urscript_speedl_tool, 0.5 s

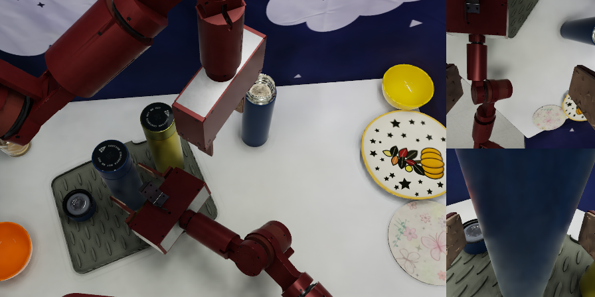R -178 838 315, -79 26 55, 57 -1 82, 74. L -3 586 311, 0 100 0, 53 0 85, 74. Camera 962, 0 91 42, 100 0 0

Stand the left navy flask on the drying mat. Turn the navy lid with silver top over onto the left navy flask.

speedl(in_tool([0.029, 0.000, -0.052, 0.00, 0.00, 0.01]), a=5) # right
rq_move(0) # right
speedl(in_tool([0.000, 0.000, 0.000, 0.00, 0.00, 0.00]), a=5) # left
rq_move(0) # left
